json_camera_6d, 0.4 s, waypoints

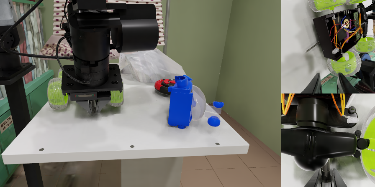R -99 28 412, -15 67 72, 97 -5 25, 14. L -179 -114 588, 20 91 -37, -8 -36 -93, 21. Camera 195, 3 -93 -36
{"right": {"position": [-0.099, 0.028, 0.412], "rotation": [-0.208, -0.737, 0.643, 0.966, -0.054, 0.252], "gripper": 0.014}, "left": {"position": [-0.179, -0.114, 0.588], "rotation": [0.977, -0.213, -0.004, -0.082, -0.360, -0.929], "gripper": 0.021}}

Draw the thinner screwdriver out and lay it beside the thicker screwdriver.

{"right": {"position": [-0.099, 0.028, 0.412], "rotation": [-0.207, -0.737, 0.643, 0.967, -0.053, 0.250], "gripper": 0.000}, "left": {"position": [-0.172, -0.119, 0.587], "rotation": [0.830, -0.385, -0.404, -0.499, -0.187, -0.847], "gripper": 0.020}}
